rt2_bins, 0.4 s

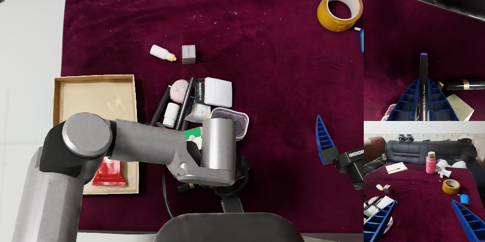R 343 -322 246, 94 24 -26, 25 -97 -1, 102. L 241 -85 34, -7 -11 -99, -30 95 -8, 14. Camera 127 18 1151, 23 -1 -97, -2 -100 0

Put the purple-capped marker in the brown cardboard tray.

0 128 128 128 128 128 128 0 128 129 148 128 128 128 255
